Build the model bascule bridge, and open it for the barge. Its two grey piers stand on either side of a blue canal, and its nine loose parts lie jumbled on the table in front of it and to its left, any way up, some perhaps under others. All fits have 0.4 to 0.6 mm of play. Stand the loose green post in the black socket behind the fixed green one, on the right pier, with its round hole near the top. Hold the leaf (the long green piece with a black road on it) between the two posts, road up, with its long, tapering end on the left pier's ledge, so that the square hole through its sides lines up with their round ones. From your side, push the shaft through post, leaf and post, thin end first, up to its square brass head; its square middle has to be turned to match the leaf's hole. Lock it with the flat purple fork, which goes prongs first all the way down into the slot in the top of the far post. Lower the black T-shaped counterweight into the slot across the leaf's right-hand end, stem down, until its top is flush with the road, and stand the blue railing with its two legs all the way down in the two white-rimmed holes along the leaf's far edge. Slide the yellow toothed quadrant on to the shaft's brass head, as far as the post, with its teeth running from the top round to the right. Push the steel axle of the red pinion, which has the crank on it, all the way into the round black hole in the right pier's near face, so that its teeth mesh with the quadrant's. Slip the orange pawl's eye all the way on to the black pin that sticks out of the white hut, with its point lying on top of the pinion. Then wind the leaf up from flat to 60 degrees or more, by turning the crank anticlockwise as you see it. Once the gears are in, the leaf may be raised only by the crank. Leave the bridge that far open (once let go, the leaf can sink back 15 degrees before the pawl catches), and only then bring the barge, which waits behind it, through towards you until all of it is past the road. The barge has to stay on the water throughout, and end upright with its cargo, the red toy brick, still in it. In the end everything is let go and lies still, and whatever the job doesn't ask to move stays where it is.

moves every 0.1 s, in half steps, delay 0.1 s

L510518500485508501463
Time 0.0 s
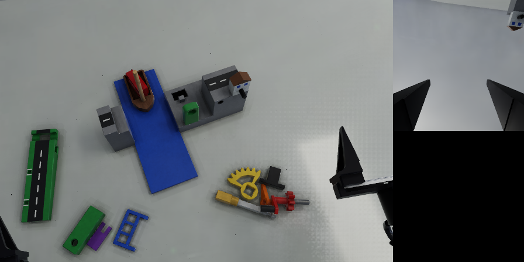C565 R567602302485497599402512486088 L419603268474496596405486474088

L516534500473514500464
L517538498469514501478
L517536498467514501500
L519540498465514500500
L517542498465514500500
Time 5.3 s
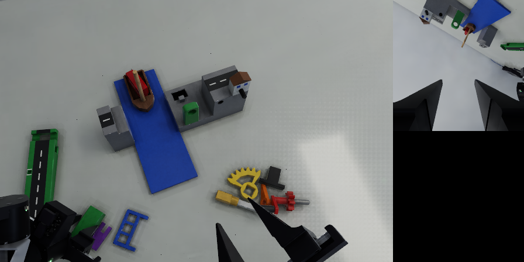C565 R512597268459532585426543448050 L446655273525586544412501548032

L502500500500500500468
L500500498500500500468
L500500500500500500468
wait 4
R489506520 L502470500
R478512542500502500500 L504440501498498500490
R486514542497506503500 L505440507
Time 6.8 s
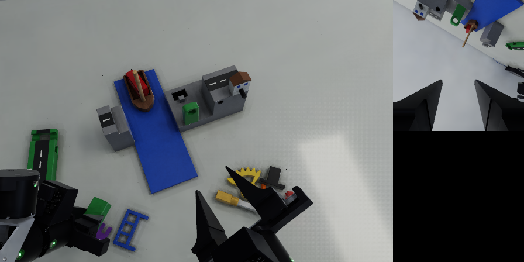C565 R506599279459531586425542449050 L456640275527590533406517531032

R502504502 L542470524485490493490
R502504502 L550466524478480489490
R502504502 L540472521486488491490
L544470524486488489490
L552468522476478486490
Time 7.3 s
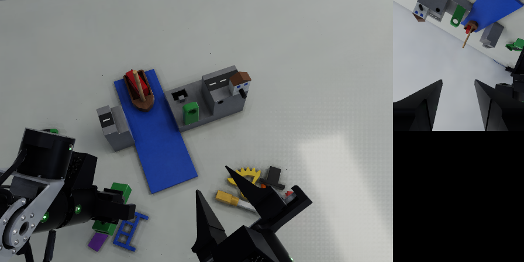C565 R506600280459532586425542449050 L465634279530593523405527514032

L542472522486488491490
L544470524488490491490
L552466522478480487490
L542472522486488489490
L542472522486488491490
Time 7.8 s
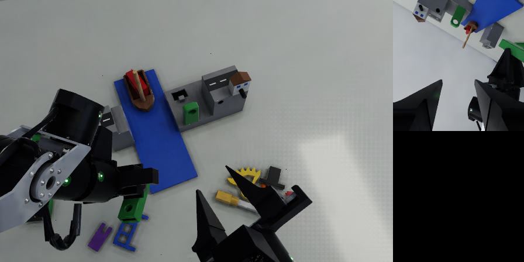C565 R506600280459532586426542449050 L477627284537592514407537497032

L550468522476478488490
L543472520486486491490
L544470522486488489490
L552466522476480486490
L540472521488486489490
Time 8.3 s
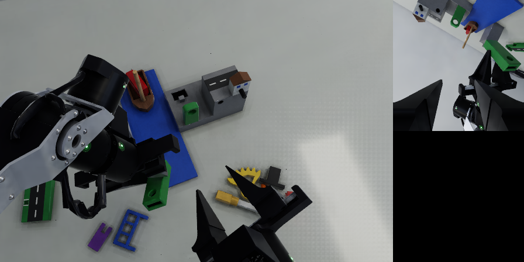C565 R506600280459532586426543449050 L487621288544590503414543473032

L536476521490488491490
L539476517484484490490
L543470520486486489490
L526482514491494494490
L520486511493494496490
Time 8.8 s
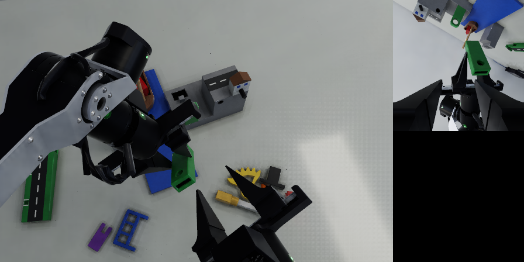C565 R506600280459532586426543449050 L495616291549587499420545459032

L523484509491492494490
L523484507491494494490
L517486508493494494490
L515488507495494495490
L515490505495494495490
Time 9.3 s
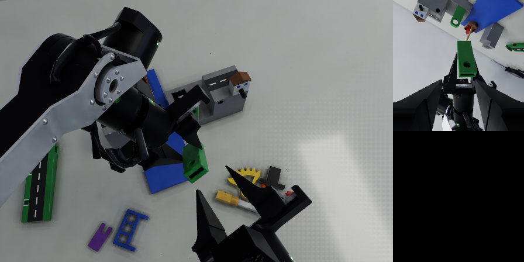C565 R506600280459532586426543449050 L499613293553585496425544451032

L515490505495496497490
L515490505495496497490
L511490505
L506494501
L502496500
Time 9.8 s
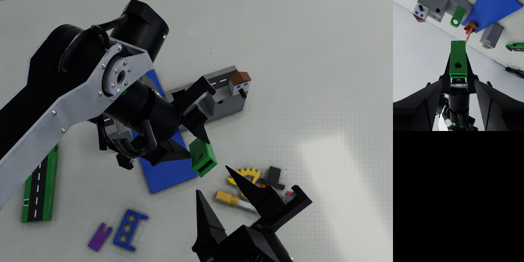C565 R506600280459532586426543449050 L502612294554584495427544448032

L502496498
L502496498
L502496500
hold
hold
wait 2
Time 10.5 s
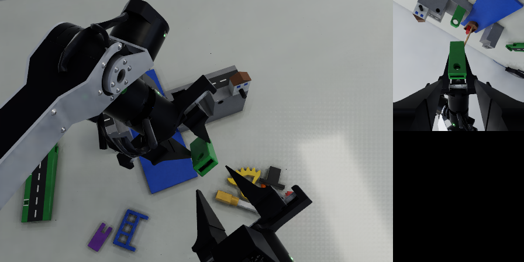C565 R506600280459532586426543449050 L502611294555584495427544448032

R495504511
R493508521498500498500
R494510525
R493510521
R495508513
R495508511
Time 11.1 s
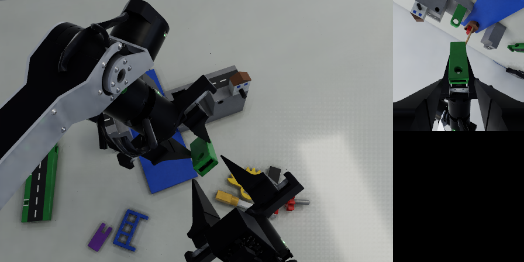C565 R504601285459532585426542448050 L502611294555584495427544448032

R495508511
R495508513
R495508513
R496506509
R497504503500502498460
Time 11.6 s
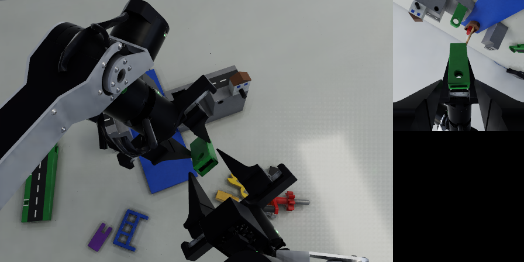C565 R503602287459532585426542448050 L502611294555584495427544448032

R498504502500502498460
R500504500500500498464
R500504500498500498468
R500500500500500500468
R500500500500500498468
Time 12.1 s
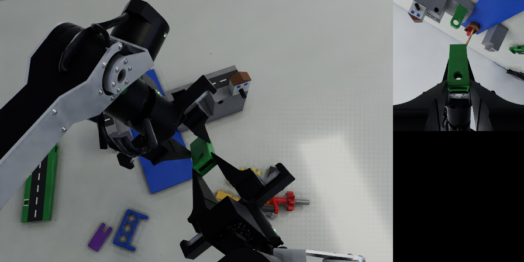C565 R503603287460533585426543448032 L502611294555584495427544448032

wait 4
L500500500500500500514
L500500500500500500514
L500500500500500500512
hold
hold
hold
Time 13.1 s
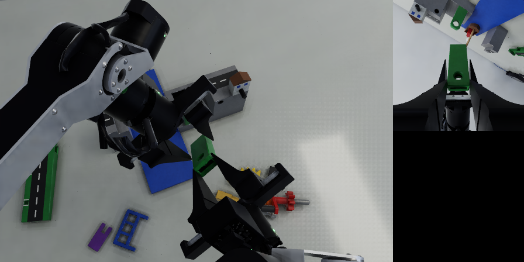C565 R503603287460534585426544448032 L502611294555584495427544448045

hold
L481476502
L464452504
L461448508
R491500514496502501490 L446460510512500501500
R480502526490506500490 L433474505518504504500
R479500530490506500490 L434480501518502504500
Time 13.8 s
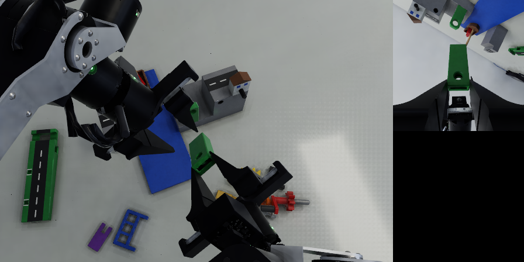C565 R501603289461536585426542448032 L492603295554584498425546452045

R470504542486508499490 L433488499517502506500
R462506557482510500490 L429494496519504506500
R458506568480512499490 L424496499521504505500
R473504547486510499490 L447498498514502503500
R479508549485510501490 L447498498513500505500
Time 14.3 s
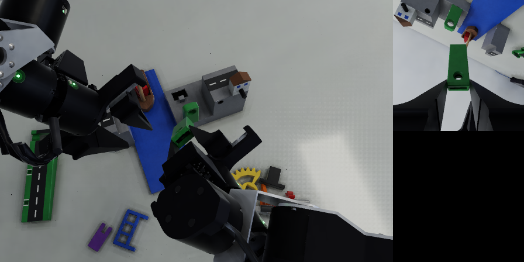C565 R493605301467549581422535448032 L476601295550586509422550462045

R477516558479510501490 L436498500519504506500
R475518574479514501490 L427496498521504505500
R482512551486510499490 L447496500516500504500
R487516550485510501490 L478500499506498501500
R489522559481512504490 L496502499
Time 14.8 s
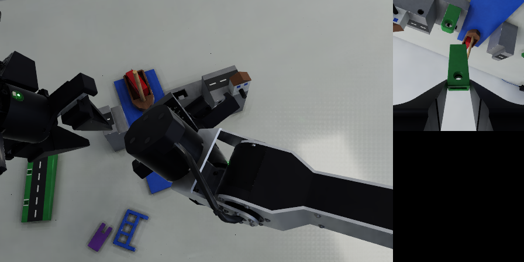C565 R489608312472559575419528448032 L465600295548586518420552469045

R491524576479516503490
R494520552485512501490
R499522551485512503490
R501528558481512504490
R506528575478516505490
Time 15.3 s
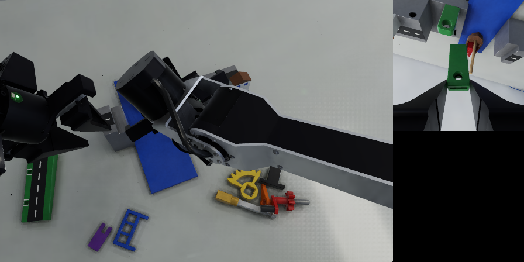C565 R488613326477570568413517453032 L465600295548586518420552469045

R510536574478518505490
R510534566480516506490
R510530554485514505490
R511524543487512503490
R504514526491506502490
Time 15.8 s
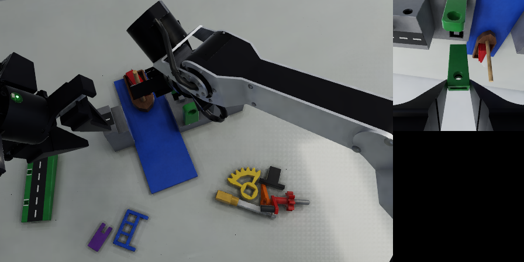C565 R490621340482579559408507461032 L465600295548586518420552469045

R503516515
R502520509498502502490
R502522509
R503524507498504502490
R503522505
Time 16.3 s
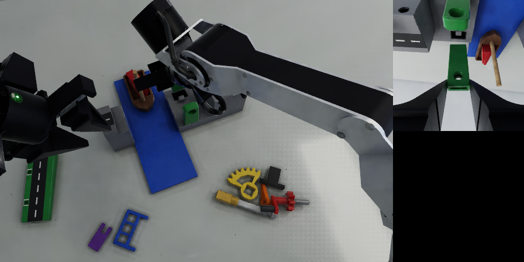C565 R490624342482580558407506463032 L465600295548586518420552469045

R503518505
R503518507498502502490
R501516506
R501512504
R501506504
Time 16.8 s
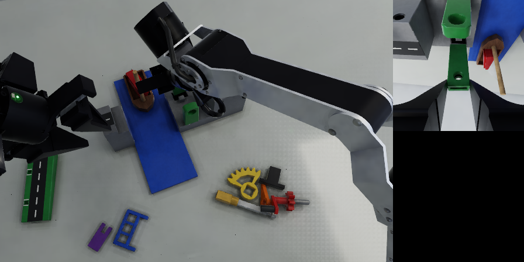C565 R490628343482580557407506463032 L465600295548586518420552469045

hold
hold
hold
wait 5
R502506500498502500490
R506514499
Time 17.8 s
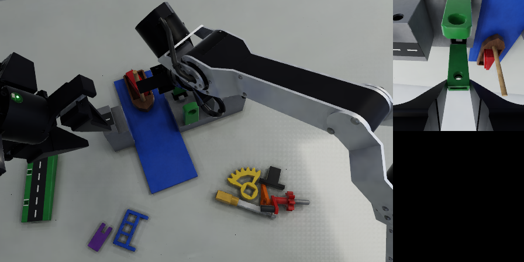C565 R491628344482580557407505464032 L465600295548586518420552469045

R507518497
R505516497
R497512493498498498490
R492512488
R491510484497498497490
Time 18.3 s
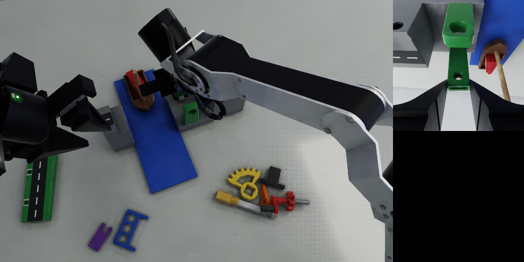C565 R491631343483581556407505465032 L465600295548586518420552469045

R494508482
R498506489490500498490
R502508492484498500490
R506512499481496502490
R507512504485494505490
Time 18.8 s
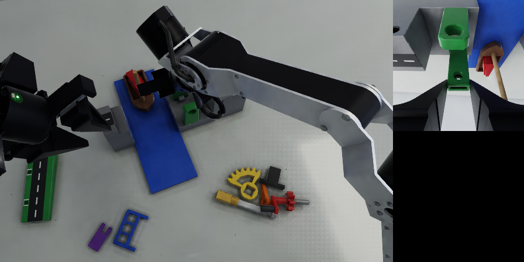C565 R491632343481584550407500464032 L465600295548586518420552469045

R508510502489494502490
R502512500495500497490
R496514499500504492490
R495516495504504493490
R496516489506504493490
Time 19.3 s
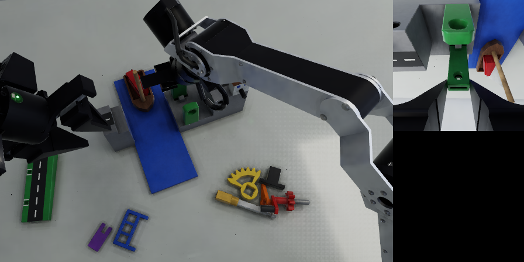C565 R491632345481585549406499465032 L465600295548586518420552469045

R502520492501500496490
R505522495498496500490
R505522495496496499490
R504520493494496499490
R504522493495496497490
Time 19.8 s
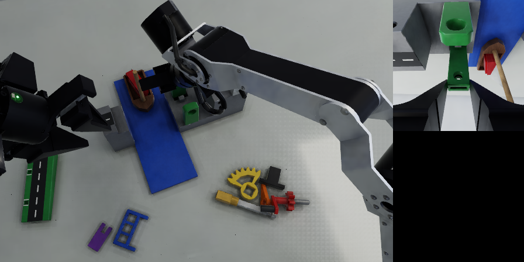C565 R491632345480583551406499465032 L465600295548586518420552469045

R504522493495498497490
R504522493495498497490
R502522492495498497490
R502520492
R504520493
R504520493
R502520492
R502520492
R502520492
R502520492
R502504492
R502490492
R501486494499500494490
R498482500504500493490
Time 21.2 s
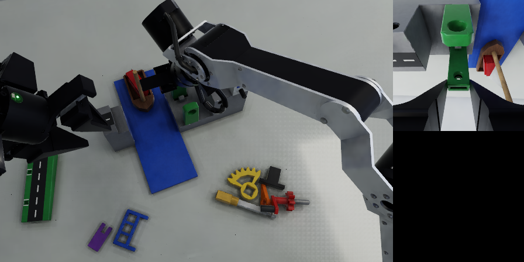C565 R491632344481585549407500464032 L465600295548586518420552469045

R498482500512500494490
R502482498517500496490
R502490498515500497490
R502496498508500500490
R500496498
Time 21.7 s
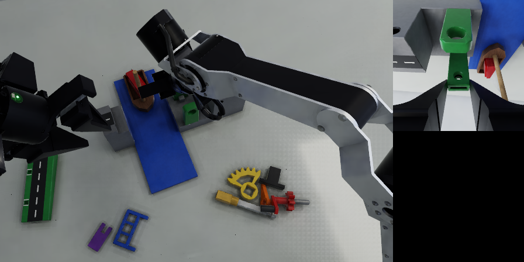C565 R491633343483582554407505464032 L465600295548586518420552469045

R497496493
R498498489500502498490
R499498487
R502500492492502498490
R507502495484502498490
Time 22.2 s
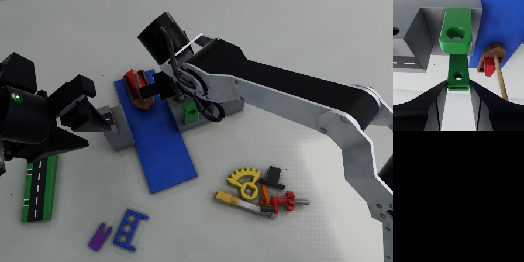C565 R491633343483583554406504465032 L465600295548586518420552469045

R510504500481498502490
R509506504485494505490
R503506503492498500490
R498504502497502495490
R497504497503504495490
